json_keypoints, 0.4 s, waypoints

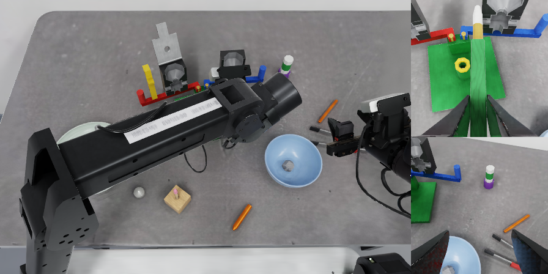R 285 -261 219, 80 21 -57, 26 -97 1, 60. L 341 -39 168, 65 6 -76, 12 -99 2, 14. Camera -9 14 713, 46 -1 -89, -1 -100 0
{"right": {"points": [189.4, -285.6, 287.5, 274.8, -222.3, 218.9, 295.2, -299.5, 219.6]}, "left": {"points": [263.3, -46.7, 259.0, 343.2, -55.7, 168.3, 339.2, -22.2, 167.7]}}

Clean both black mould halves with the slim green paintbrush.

{"right": {"points": [189.4, -285.6, 287.4, 274.7, -222.0, 218.7, 295.2, -299.7, 219.4]}, "left": {"points": [261.9, -63.2, 264.3, 339.2, -67.3, 172.1, 337.6, -47.4, 171.9]}}
